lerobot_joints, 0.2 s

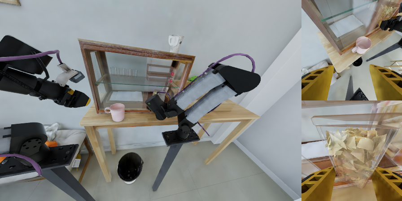R joints 64 66 8 13 69 46, 222 -209 87, 95 -18 -25, -20 -98 -5, 68. L joints -52 25 38 -54 -9 -9, 134 180 189, 58 -50 -64, -64 -77 1, 75. Camera -246 -9 409, 81 -28 -52, -24 -96 13
{"right_j1.pos": 63.8, "right_j2.pos": 66.2, "right_j3.pos": 8.0, "right_j4.pos": 13.3, "right_j5.pos": 68.8, "right_j6.pos": 45.6, "right_grip.pos": 73, "left_j1.pos": -52.3, "left_j2.pos": 24.9, "left_j3.pos": 38.3, "left_j4.pos": -53.9, "left_j5.pos": -9.4, "left_j6.pos": -8.9, "left_grip.pos": 80}

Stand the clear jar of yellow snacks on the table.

{"right_j1.pos": 77.0, "right_j2.pos": 59.2, "right_j3.pos": 8.6, "right_j4.pos": -11.2, "right_j5.pos": 74.5, "right_j6.pos": 64.9, "right_grip.pos": 62, "left_j1.pos": -52.3, "left_j2.pos": 24.9, "left_j3.pos": 38.3, "left_j4.pos": -53.9, "left_j5.pos": -9.4, "left_j6.pos": -8.9, "left_grip.pos": 81}
